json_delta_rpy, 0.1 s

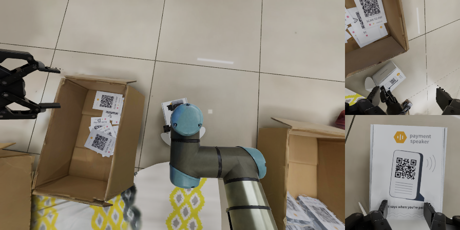R 580 -82 100, 0 0 -100, 23 -97 0, 60. L 658 245 385, 22 -58 -78, 85 -28 45, 87. Camera 548 -55 711, 14 1 -99, 2 -100 -1

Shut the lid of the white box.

{"right": {"position": {"x": -0.3, "y": 0.0, "z": -1.5}}}
